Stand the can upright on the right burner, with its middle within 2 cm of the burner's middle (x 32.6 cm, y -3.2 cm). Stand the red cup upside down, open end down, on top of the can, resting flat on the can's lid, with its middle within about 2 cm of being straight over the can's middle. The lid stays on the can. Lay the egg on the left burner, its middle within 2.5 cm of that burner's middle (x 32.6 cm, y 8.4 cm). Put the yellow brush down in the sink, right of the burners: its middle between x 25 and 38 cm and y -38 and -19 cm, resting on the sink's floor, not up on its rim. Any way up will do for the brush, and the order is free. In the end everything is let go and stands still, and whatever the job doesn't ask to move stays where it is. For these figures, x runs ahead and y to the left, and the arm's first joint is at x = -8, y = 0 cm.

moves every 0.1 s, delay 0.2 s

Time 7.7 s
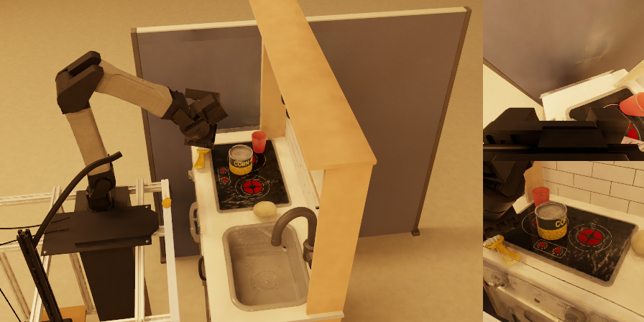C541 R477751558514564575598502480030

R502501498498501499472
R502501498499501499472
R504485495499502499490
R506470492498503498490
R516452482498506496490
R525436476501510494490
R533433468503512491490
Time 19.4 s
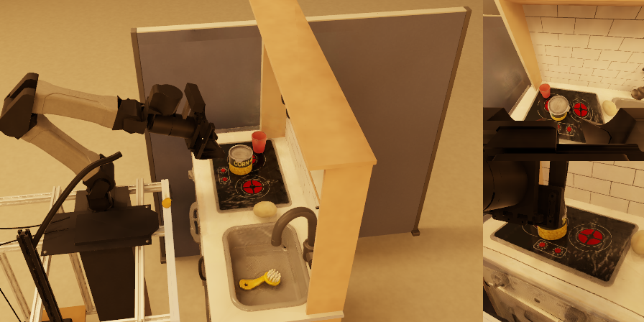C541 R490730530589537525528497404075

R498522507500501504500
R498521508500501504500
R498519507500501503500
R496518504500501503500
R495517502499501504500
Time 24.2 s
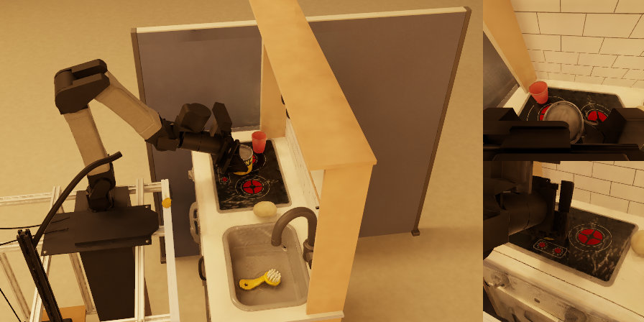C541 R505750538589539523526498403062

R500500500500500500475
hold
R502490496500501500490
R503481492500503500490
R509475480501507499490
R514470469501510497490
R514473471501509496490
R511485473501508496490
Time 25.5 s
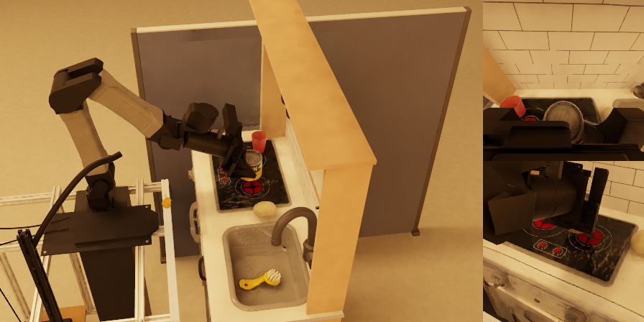C541 R512744524592539510511498401061

R502508492
R499511493
R498513493500502502490
R496515493
R495516493
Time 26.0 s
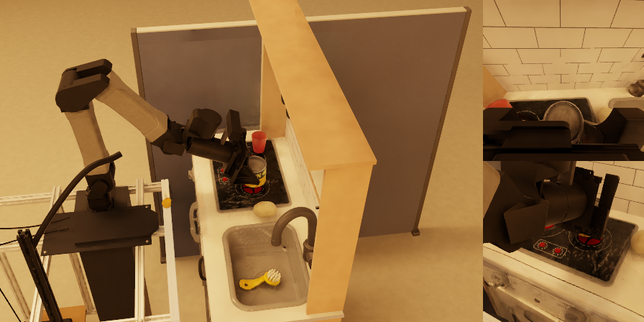C541 R514745520593537506508498400061

R495514494
R493514496
R492513499
R491512499
R491512499
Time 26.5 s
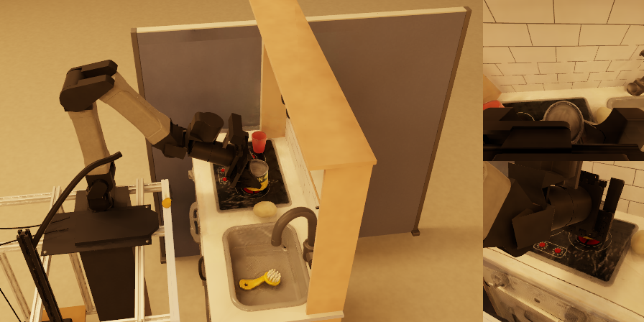C541 R515747518593537505506498400061

R491512499
R493510499
R496505500
R498502500
hold
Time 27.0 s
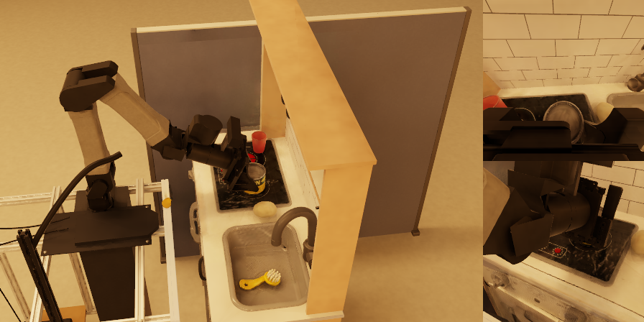C541 R513749518592539505506499400061

hold
hold
hold
R500499500500501499514
R500499500500501499513
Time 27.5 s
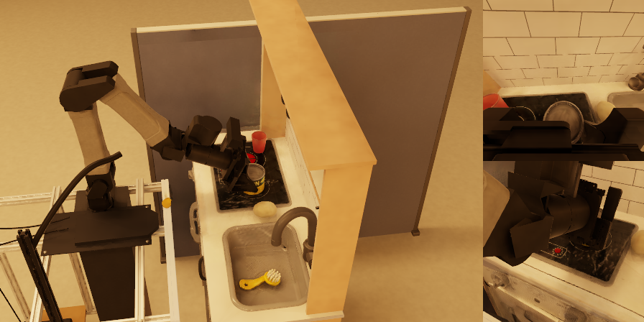C541 R513750518592540505506499400061

R500500500500500500513
hold
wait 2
R488489499
R475477498
R467460502500498498500
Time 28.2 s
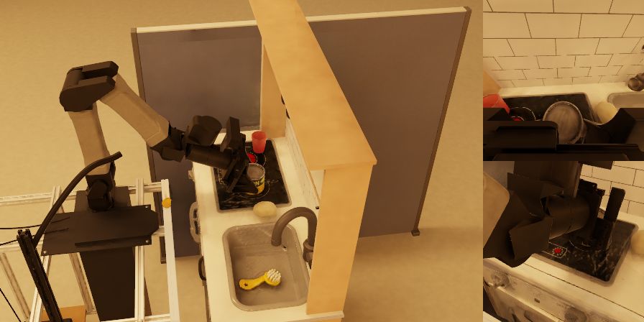C541 R513750518592540505506499400075

R468447507500495494500
R476452519500489493500
R483460529500484494500
R494473542501480496487
R504476548501478495487
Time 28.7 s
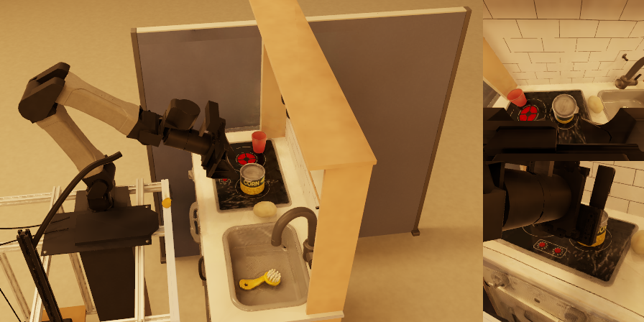C541 R499737519591540509510499401075

R510474543501481493500
R514484543501483494505
R516491541501485494500
R516494539501486495500
R514494533501488496500
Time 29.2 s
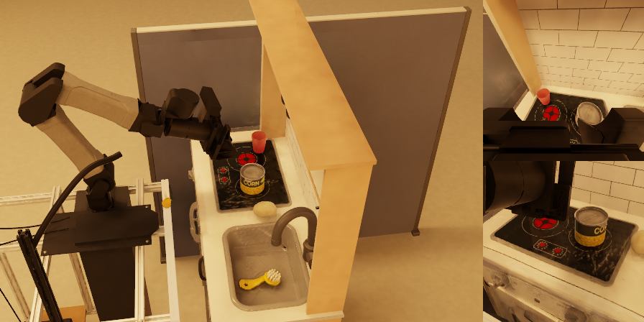C541 R500734535588537530532500405062

R513493527501491496500
R513492523501494496500
R511492519501495496500
R511491516501496496500
R510490514501497496500
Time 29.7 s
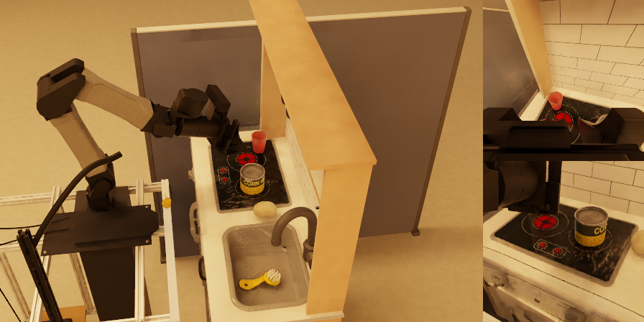C541 R503737544584536540543500410062

R510491515501497496500
R510491515501498496500
R510491513501498497500
R510490510501499497500
R510488508501499496500
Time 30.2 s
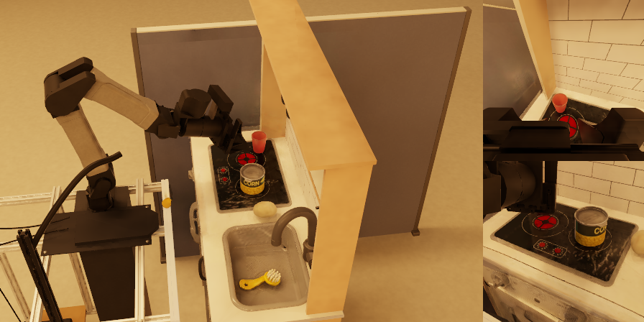C541 R504739548583535543546500411062

R509486507501500496500
R508487506501500497500
R508487506501500497500
R507487506501500497500
R505490505
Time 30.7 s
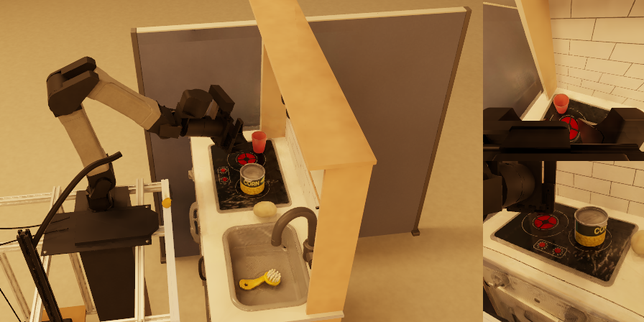C541 R505739549583535543546500411062

R503495502
R502498500
hold
hold
hold
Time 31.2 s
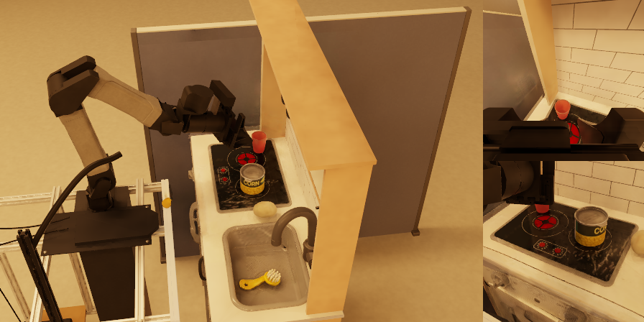C541 R507736551584533544547500412062

hold
R507507504
R513515509
R516521511
R514521509
R513516507
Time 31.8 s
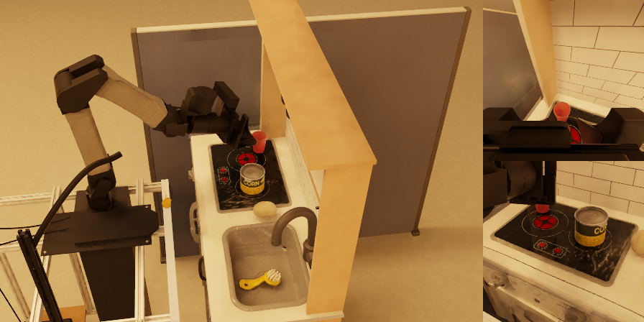C541 R510739553584532544547499412062

R511511506
R507506504
R505505503
R505504503
R506505504
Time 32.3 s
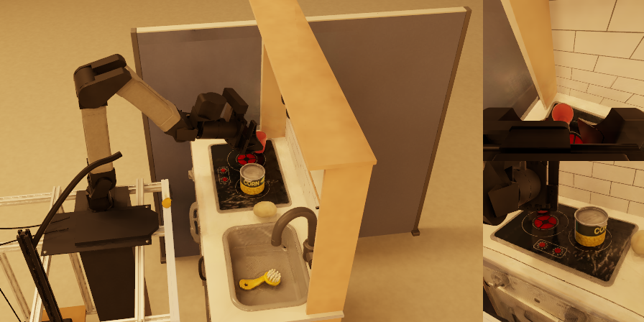C541 R514746555583533544547500412062

R505506503
R505507503
R505506503
R504505503
R502503502
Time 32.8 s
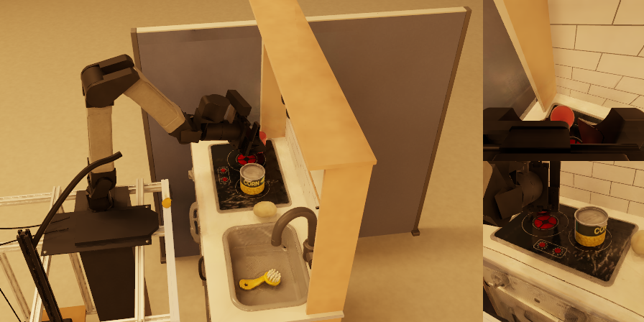C541 R517748557584533544547499411062

hold
hold
hold
R500500500500500499460
R500500500500500500460
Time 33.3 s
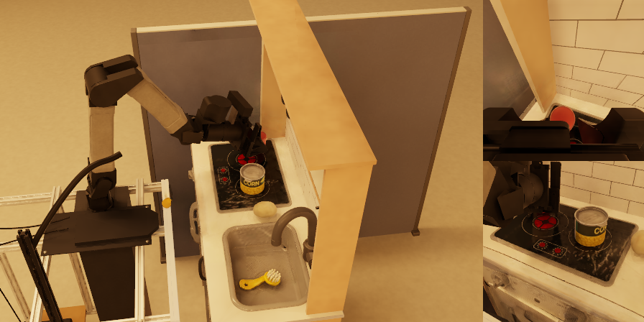C541 R517749557584533544546500411062

R499501500500500500461
R499501500500500500470
R499502500500500500470
R499502500500500500470
R496494499498497503490
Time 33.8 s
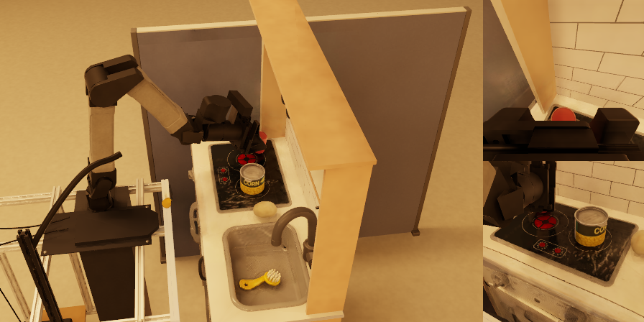C541 R518748557584532544546499411039

R492485498496494506490
R486480498492488509490
R483476499491483508490
R484474499490480506490
R486473499490479504490
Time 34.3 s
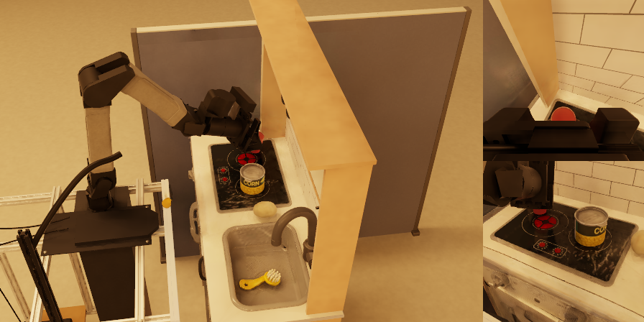C541 R514748557576546545551500414039

R487472500490478503490
R488472501490478502490
R489473500489478501490
R489477500489478501490
R489483500488478501490
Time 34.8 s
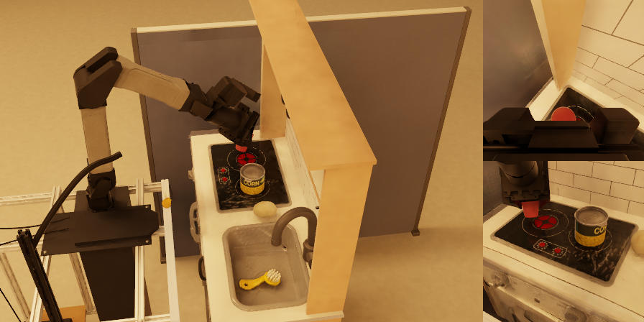C541 R505745556553568551569499428039

R489489499487478502490
R489496500486478504490
R488498502485478504490
R490499501485479503490
R492499499484480502490
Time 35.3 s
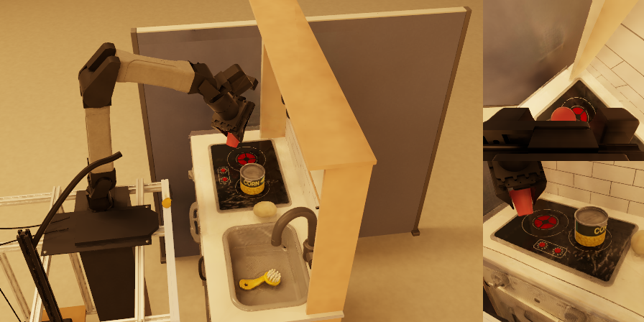C541 R498741554532582547585497447039

R494500497482481501490
R495502496481481501490
R495503496481481502490
R496504495481482502490
R498504495480482501490
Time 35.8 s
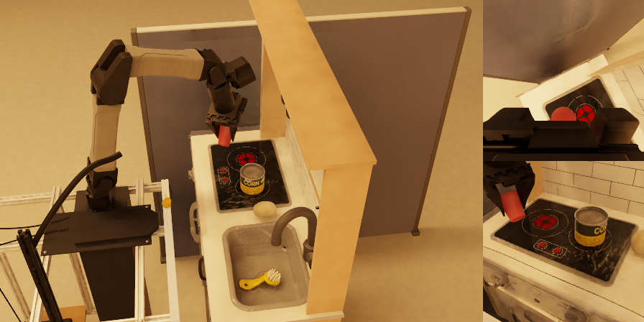C541 R492742555514593533595497470039

R498505495480482501490
R498505495479483500490
R499506495479483500490
R500507495479484500490
R501508495480485500490
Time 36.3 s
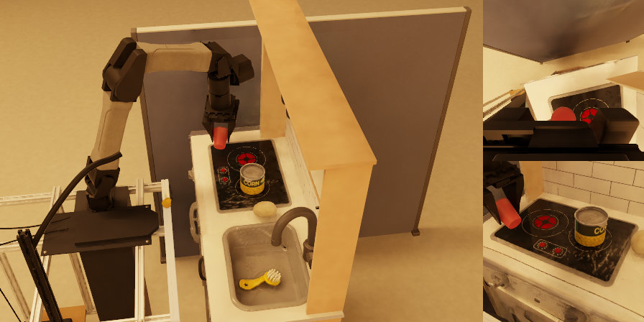C541 R488745555503599510600498493039

R503505495485489500490
R504504495488491499490
R504503496491493499490
R502504498492493499490
R501506499492494500490
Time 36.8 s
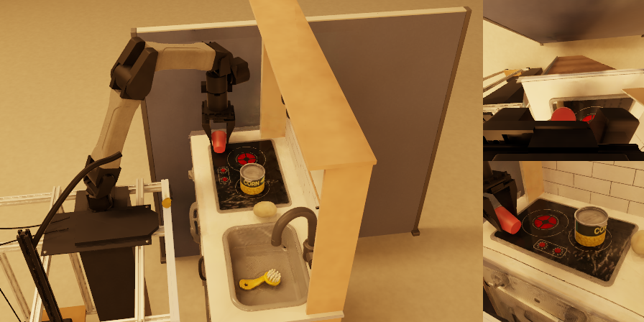C541 R487749555502599490600499508039

R500505499494495501490
R501503498495496501490
R501500497497497501490
R501498498
R501498499
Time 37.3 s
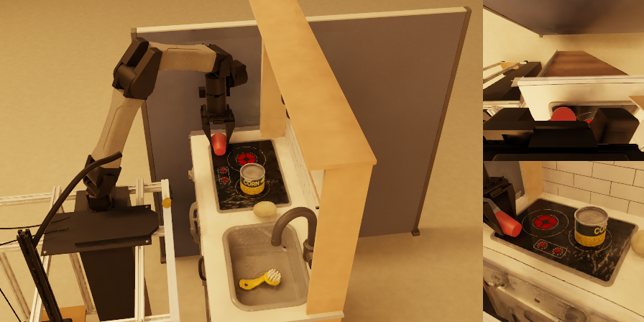C541 R487752555503598482599499513039

hold
hold
hold
hold
hold
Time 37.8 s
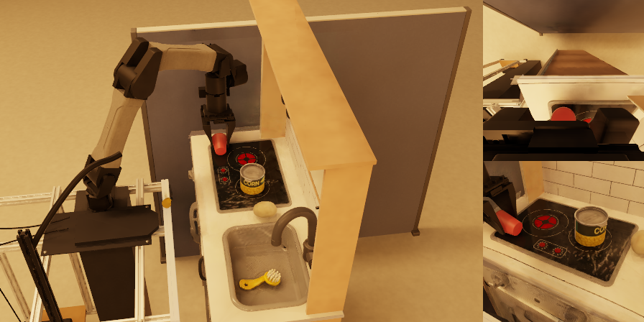C541 R487751555503598481599500514039

hold
hold
R500500500500500500523
R500500500500500500523
R499500500500500500522
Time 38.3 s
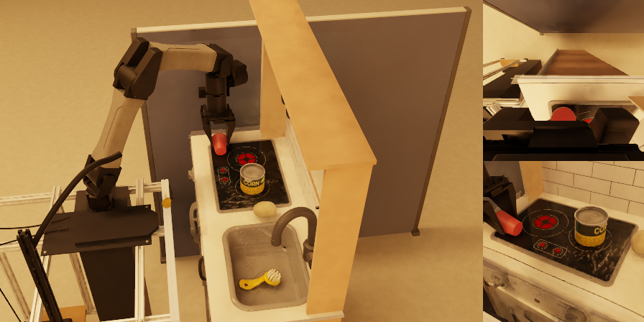C541 R487751555503598481599500515039

hold
hold
hold
hold
hold
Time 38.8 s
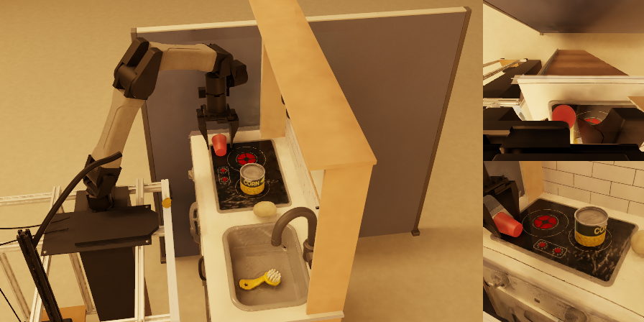C541 R487751555503598481599500515062

R498487499501500499500
R497473500
R492462502505500496500
R490455506510501491500
R482459505512501490500
R477466503513501490500
R480482501513524493500
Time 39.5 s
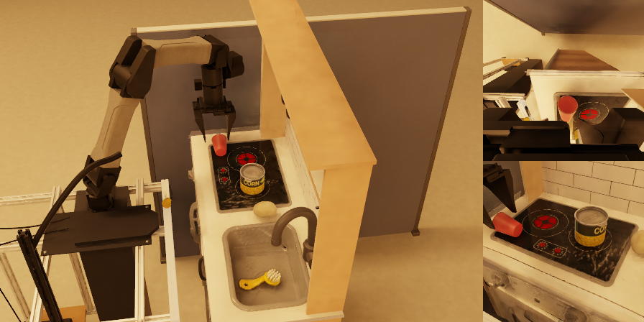C541 R485742555505598483599498517062

R487495500513547495500
R492501501514564497500
R496501502515574496500
R498501504516578497500
R497502505516579498500
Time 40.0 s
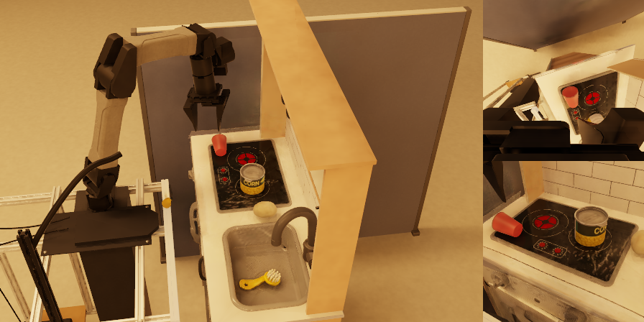C541 R480735555512599491597487478062

R497501508516580499500
R498500509516580499500
R499499510516580500500
R498499509516580501500
R495497507516580502500
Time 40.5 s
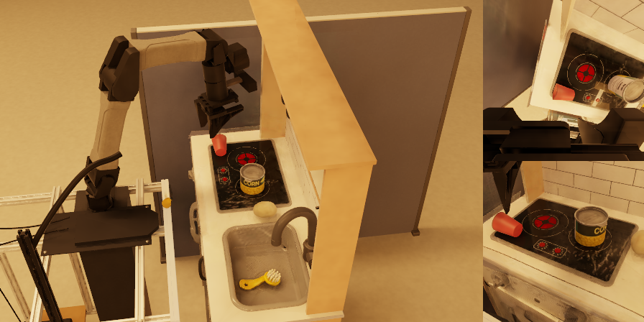C541 R480736553510599495536492407062

R496494507516581502500
R497492507516581502500
R499492507515581503500
R499493506515581505500
R501493506515581505500
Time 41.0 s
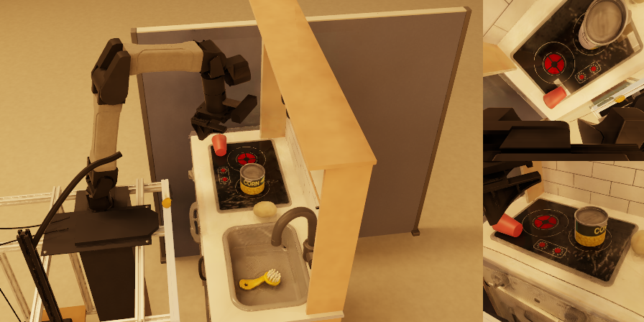C541 R479737553508600500444505417062

R502494504512559504500
R503494503509538502500
R503495501506520501500
R500496500505512501500
R499496499504507500500
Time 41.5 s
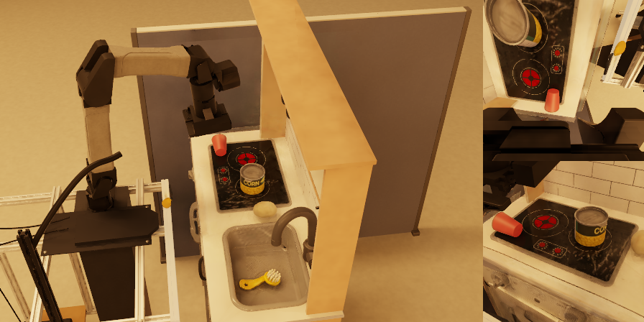C541 R479737555507600505403508476062

R498496499504505500500
R498496499503503499500
R499497500
hold
hold
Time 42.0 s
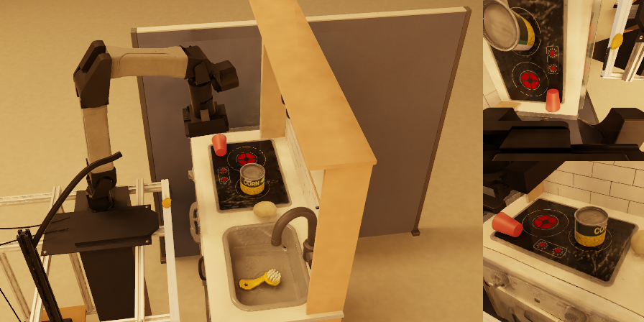C541 R479736555507599508402508484062

hold
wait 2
R511505499501500503500
R523510499501500505500
R526520500502499507500
R521526503502498508500
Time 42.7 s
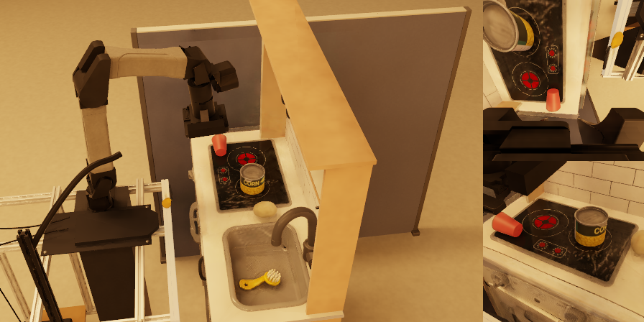C541 R480736554507599509401508486062

R515525504503497508500
R513516505503497505500
R511512505503497501500
R508511505502497499500
R505513504
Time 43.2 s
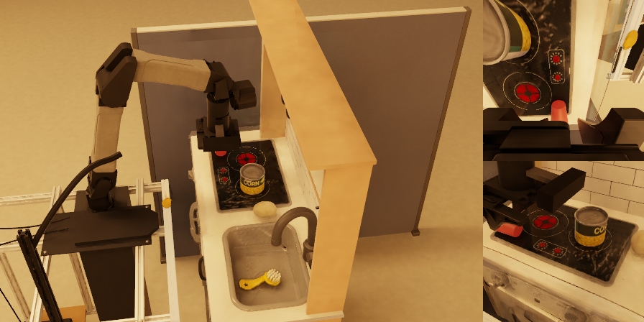C541 R486745554496599511401498488062

R499516501500498503500
R497518500499498504500
R498519500499498504500
R498520500499498504500
R498519500499498504500
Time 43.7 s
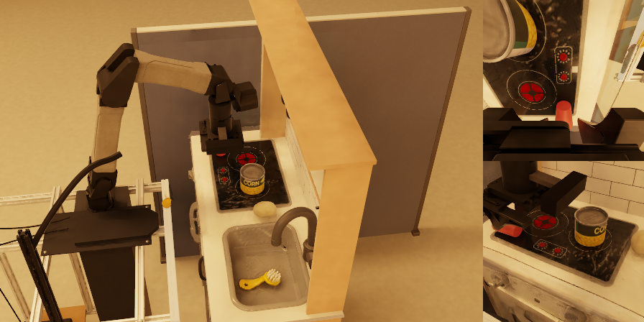C541 R488747555499599513401501487062

R497516500499498504500
R498513500499498503500
R498511499499498503500
R498510499499498503500
R498510499499498503500
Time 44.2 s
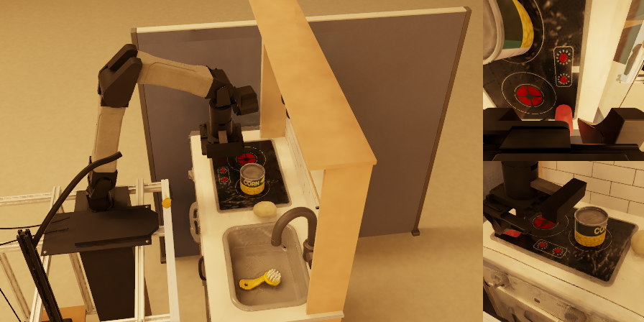C541 R488750555499599513401501487062

R498510500499498503500
R498509500499499503500
R499505500
R499502500
hold
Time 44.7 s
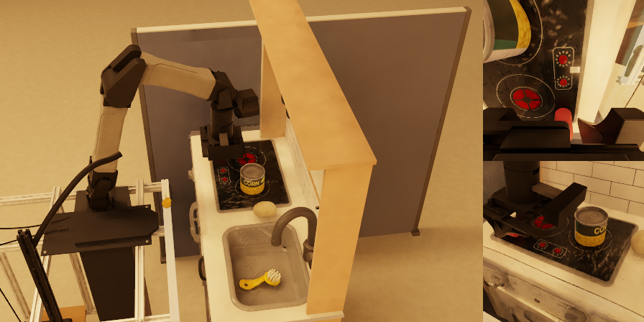C541 R488752555496599512401498486062

hold
hold
R500500500500500500460
R500500500500500500460
R500500500500500500461
R500500500500500500475
